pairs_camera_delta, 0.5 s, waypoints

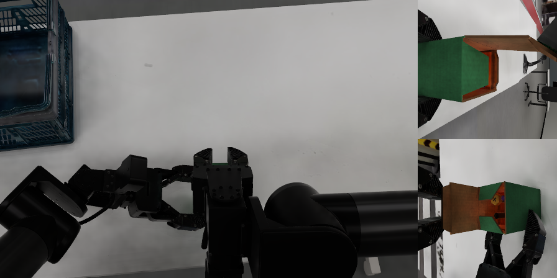R 18 30 753, 0 -31 95, -100 0 0, 25. L 4 117 887, 92 14 36, 2 92 -39, 65. Camera 905, 0 -39 -92

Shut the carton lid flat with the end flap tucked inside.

R: position x=+0 y=+37 z=-13 rotation rx=-0.4 ry=-0.1 rz=-0.2 grip=-1 | L: grip=-15
